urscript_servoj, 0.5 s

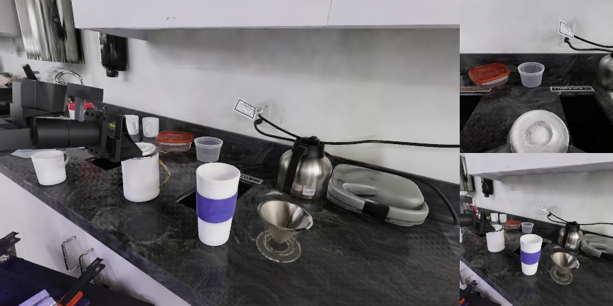R joints -1 59 34 15 1 0, 363 -12 140, 98 -5 -17, -5 -100 0, 70. Camera 20 -492 348, 83 45 -34, 50 -86 8
servoj([-0.0244, 1.0230, 0.5986, 0.2577, 0.0240, 0.0031])
rq_move(13)

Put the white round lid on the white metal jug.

servoj([-0.0254, 1.0307, 0.5983, 0.2560, 0.0221, 0.0042])
rq_move(65)
